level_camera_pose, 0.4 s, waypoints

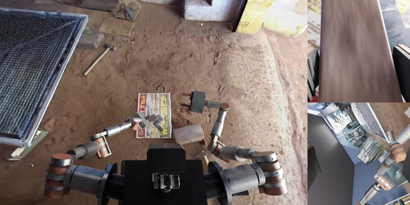R 192 1141 672, -97 6 23, -7 85 -53, 72. L -55 1488 674, 53 76 36, 55 1 -83, 58. Camera 1543, -1 87 50, 100 1 0
R548785418403506523493585447072 L486872418553576536555501417058

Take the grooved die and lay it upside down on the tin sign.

R548785419403506522493585447072 L487872417553577536555501416056
